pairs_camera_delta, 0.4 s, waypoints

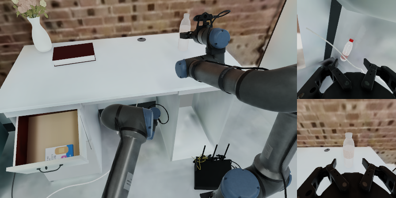R 221 -346 1096, -21 -35 91, 98 -14 17, 88. L -71 183 1518, -35 32 88, 52 85 -10, 87. Camera 603, 0 -75 -66

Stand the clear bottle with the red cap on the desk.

R: position x=+0 y=+0 z=+0 rotation rx=+0.0 ry=+0.0 rz=+0.0 | L: position x=-84 y=+37 z=+138 rotation rx=-17.2 ry=+11.0 rz=+17.4 grip=+1
